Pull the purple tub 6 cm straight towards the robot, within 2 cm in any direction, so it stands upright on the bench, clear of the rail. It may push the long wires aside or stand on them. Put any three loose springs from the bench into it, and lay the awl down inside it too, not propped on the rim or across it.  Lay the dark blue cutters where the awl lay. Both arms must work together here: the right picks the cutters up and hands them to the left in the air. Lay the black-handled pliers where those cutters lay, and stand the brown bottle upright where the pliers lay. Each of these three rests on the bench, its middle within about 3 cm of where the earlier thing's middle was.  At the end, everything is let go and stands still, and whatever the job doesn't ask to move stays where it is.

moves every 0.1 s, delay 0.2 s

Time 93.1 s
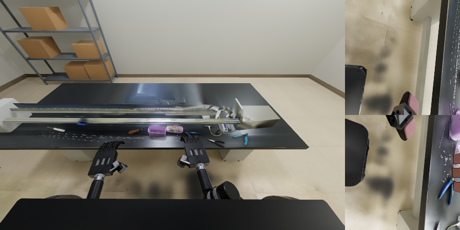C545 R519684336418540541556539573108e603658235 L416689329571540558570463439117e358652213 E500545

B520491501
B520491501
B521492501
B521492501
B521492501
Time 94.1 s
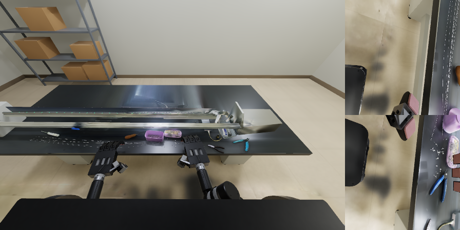C544 R518680342419540542557539573108e601655240 L415685335571540557570463439117e356648221 E500545

B520491501
B521491501
B521491501
B521491501
B521491501
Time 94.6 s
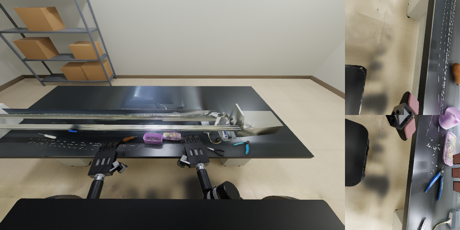C545 R521686338418540541556539574108e606660237 L419691329571540558571463440117e361654214 E500545

B521491501
B516493501
B511495501
B507496501
hold
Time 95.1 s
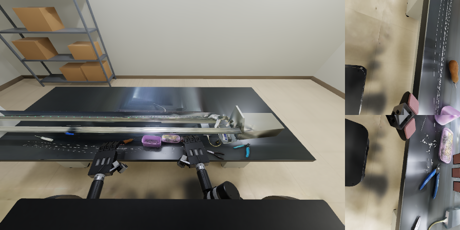C545 R519684339418540542556539573108e602659238 L416689332571540558570463439117e358652216 E500545

hold
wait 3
L499517512507500501500
L499534525515501503500
L499524529507501504500
L499508530498501502500
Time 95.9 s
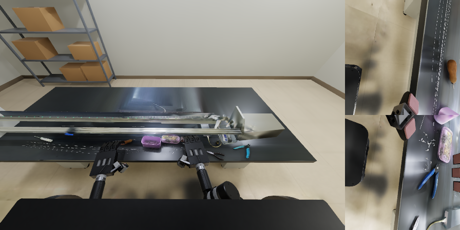C545 R517682336418540541556539573108e601656235 L415694334571534562571471436117e358651216 E500545

L495501526496500499500
L492500520496500499500
L493501514494500498500
L495502509492500499500
L498501504492500499500
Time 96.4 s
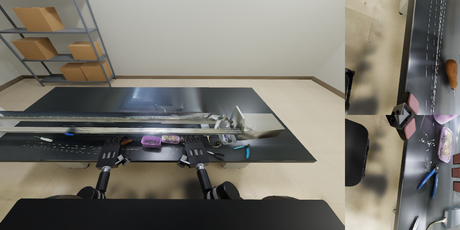C545 R517682336418540541556539573108e601656235 L412697346571539558570466437117e360653224 E500545

L500501501494499498500
L502500492497499499500
L503500484
L503501480
L503501479
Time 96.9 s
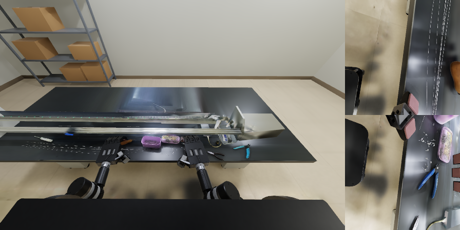C545 R517682336418540541556539573108e601657235 L412697344571544555570460441117e359652226 E500545

L503501480
L503501480
L504501480
L504501480
L502499491
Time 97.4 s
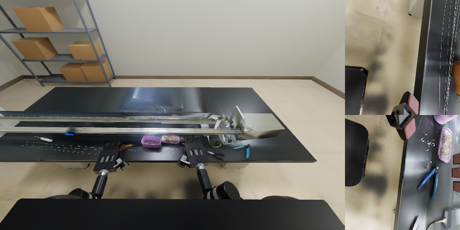C545 R517682336418540542556539573108e601656235 L414697334571544555570460441117e358651218 E500545

L499497503
L499474504
L501453501
L527460510503504499494
L551473521506507499494
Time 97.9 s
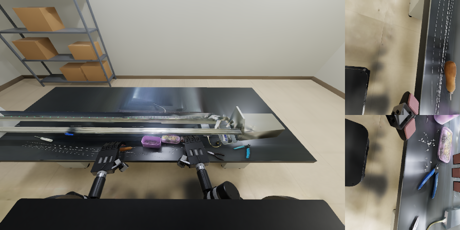C545 R517682336418540542556539573108e601656235 L415687331571545555571460441117e360652218 E500545

L559482523506507499490
L561487522506508499488
L561491522506508500489
L563494523506507500487
L564498523506507500484
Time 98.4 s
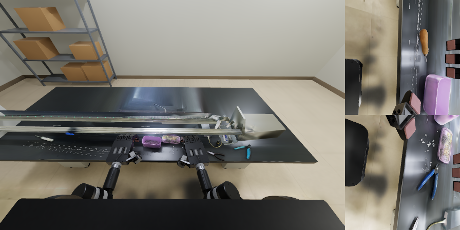C545 R517682336418540542556539573108e601657235 L441678341578539550562466429093e372655228 E500545

L565501524506508500482
L537500513503505500500
L509499503
hold
hold
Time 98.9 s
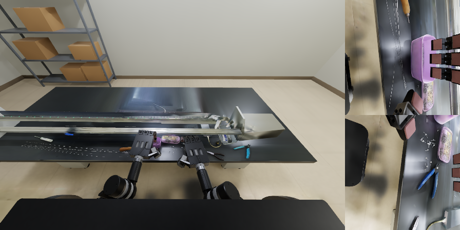C545 R518682336418540542556539573108e601657235 L468677351583535544554472420069e389657241 E500545

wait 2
L501508503502498500500
L503516506504497500500
L502530504503499500500
L500541502
L499526497
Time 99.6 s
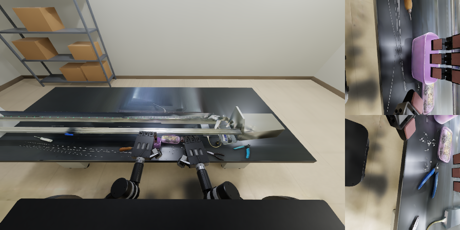C545 R517682336418540542556539573108e601657235 L469683352582532547555474421069e391657241 E500545

L500505492
L500501484e502501481
L499501478e502501475
L499501476
L499501476
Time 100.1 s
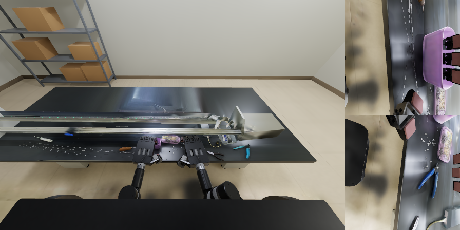C545 R517682336418540542556539573108e601657235 L468691348582532547555475420069e391657238 E500545

L500501476
L500501476
L500501484e503499481
L499501492e505499486
L499499501
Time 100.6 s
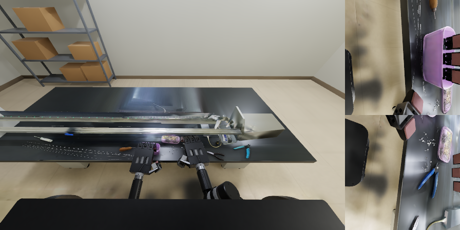C545 R518682336418540542556539573108e601657235 L468691336582532547555475421069e390657229 E500545

L501497508
L501482507498500500500
L500469504495500501500
L500465502494499499500
L501466501494499499500
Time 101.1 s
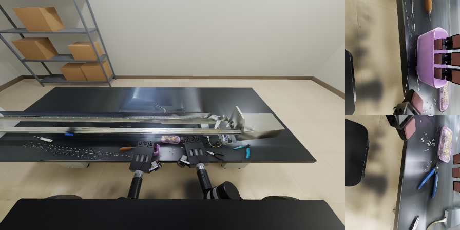C545 R518682336418540542556539573108e601657235 L468684337581536545556473421069e392656225 E500545

L501480501497500499500
L501494501
hold
hold
hold
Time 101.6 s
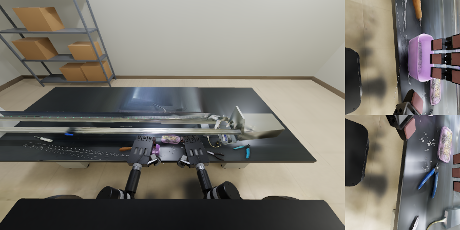C545 R517682336418540542556539573108e601657235 L468675338582537544556469423069e400654222 E500545

L503487490487496499540
L506474480475492498540
L511467481472491495521
L511467485472492495509
R489501492497496507500 L512467491473491495500e559476553
R479503483494492515500 L513468494472491496500e553469566
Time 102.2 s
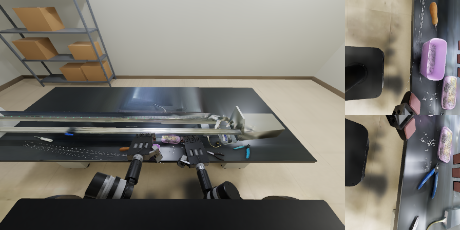C545 R517682336418540542556539573108e603657235 L470664330577553535564441450118e419648230 E500545

R480505482493492517500 L515469501473492497500
R481506483493492516500 L517473504473491497500
R489514490496495509500 L519479505479487492500e498472578
R498522497499499502500 L522486503485482487500
R504514499 L525493501484481486500
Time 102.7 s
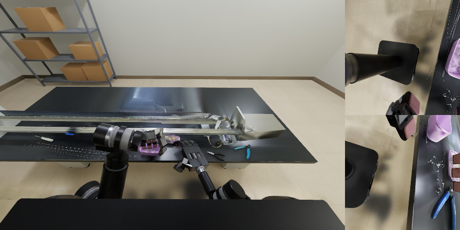C545 R507685328406519527533559574108e609657234 L479651328578559521561421499118e437633265 E500545

R510504501 L529495502484482486500e498484526
R519501503 L528498503483481486500e497487521
R525500503 L526500504484481487500
R527501502 L524502503484482486500
R527501502 L523503501484482485500
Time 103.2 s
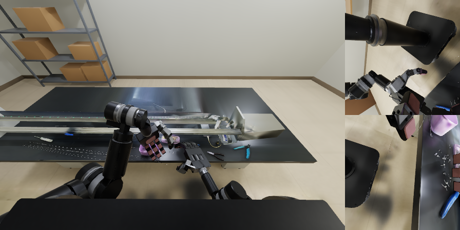C545 R514689329405519526532559574108e615657233 L494649329581546536529415543118e436626278 E500545

R528501502 L521506500483481486500e496504499
R528501503 L519508500483481486500e496506495
R510494501 L515513500484481486500
R493488499 L514517499483481486500
R494498505504495493500 L513529492488481484500e492526464
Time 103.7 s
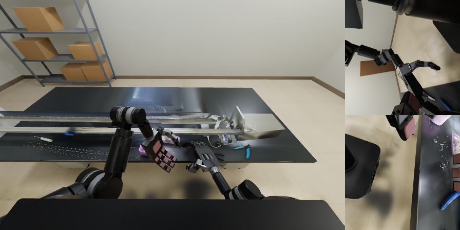C545 R526688330405520526533559574108e626655233 L504652330577538551489428569118e436627275 E500545

R501510511508490484500 L513540485493480483500e488536445
R504514514508490482500 L510550480495480485500
R504513514508490482500 L510555478496480485500
R504512515509489482500 L505533485497489491500e487517461
R503511515509489482500 L500510492498498498500e482512495
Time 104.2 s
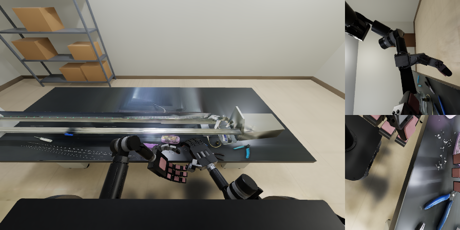C545 R525691334409539517534543584108e628655243 L511671326563525573443450566118e434639252 E500545

R502506509505495490500
R500500503e498501500
hold
hold
hold
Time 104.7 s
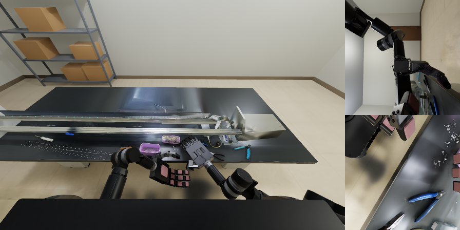C545 R527694338417554512531528591108e631653253 L512676323560524576438454563118e430643244 E500545

hold
R503504501498498501500
R505508503497496503500
R506509504499495502500
R506510503500495500500e507499496
R512506501500493500500e517495500
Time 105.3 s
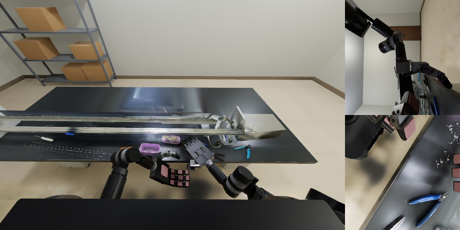C545 R528696339415552507527531591108e634651254 L512676323560524576438454563118e430643244 E500545

R519503498500490500500
R521501497500491499500
R520501495500493500500
R517501492500497500500e517495491
R514501490
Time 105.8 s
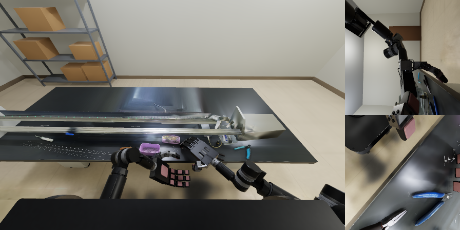C545 R535698338415552494512532594108e645647256 L512676323560524576438454563118e430643244 E500545

R509500487500502500500
R508500485500504500500
R504501490
R501501497
hold
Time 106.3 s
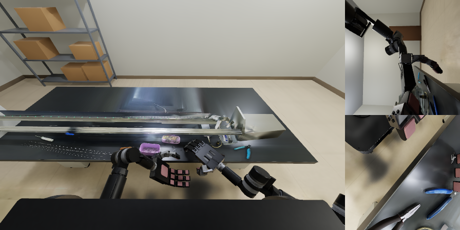C545 R541698332415552496515531594109e649647247 L512676323560524576438454564118e430643244 E500545

hold
R491501491499510502500
R482503483499520505500
R476504477498522507500 Le487507506
R477504478497523506500e409506420 Le483509508
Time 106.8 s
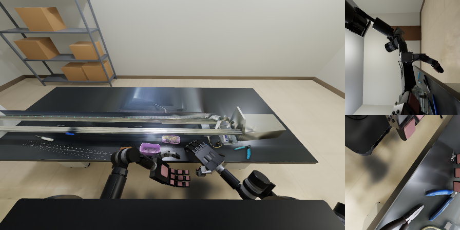C545 R537698329413549509527532591108e640651237 L512676323560524576438454563118e430642245 E500545

R487503481497513503500 L525499506
R497501483 L551495511
R500500500500500500500 L500500500 B500500500
R500500500500500500500 L500500500 B500500500
R501501502500503500500 L515502504
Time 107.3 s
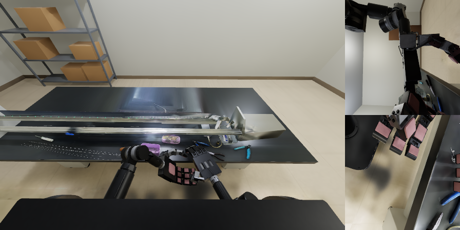C545 R534699324414546522540535584108e618654214 L520674324562523575439454565118e432641250 E500545

R497501500 L507497501
Re503501505
Le500500499
Le500500499
hold
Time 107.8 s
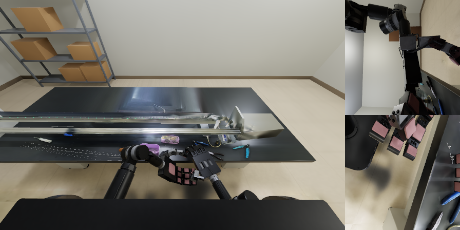C545 R533699325414545523541535584108e617654215 L522675326560524576438454564118e432641250 E500545

hold
hold
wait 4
R500493501 L493501497
R500485502 L486502494
R507489501502489496500 L484503494
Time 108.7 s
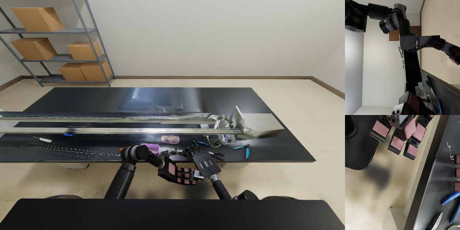C545 R533698325414546523542535584108e623654219 L521675325560524576438454563118e431642250 E500545

R514496500503478492500 L484503494499499500500e476514499
R518498504503475490500 L490502496e476513504
R518497507504475490500 L496503499
R516495510504475490500
R514494511504475490500
